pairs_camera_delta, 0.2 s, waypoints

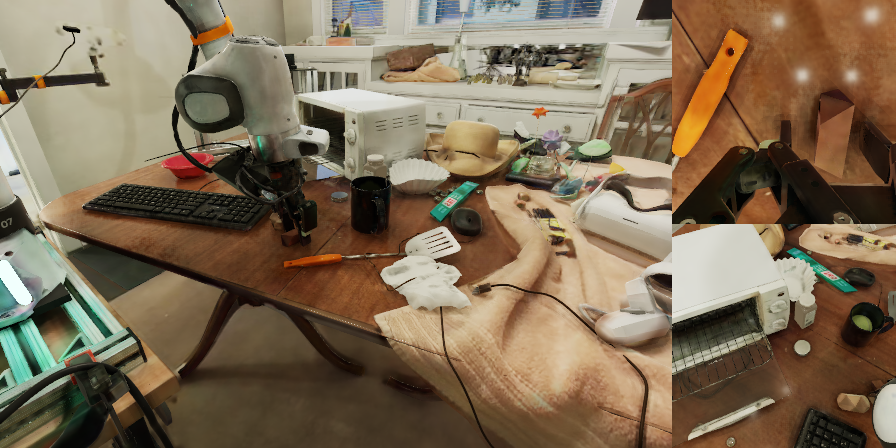R -76 21 683, 12 84 53, -63 -35 70, 51. Camera 353, -2 -88 -47

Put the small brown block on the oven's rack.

position x=+0 y=+0 z=+0 rotation rx=+0.0 ry=+0.0 rz=-0.1 grip=-4
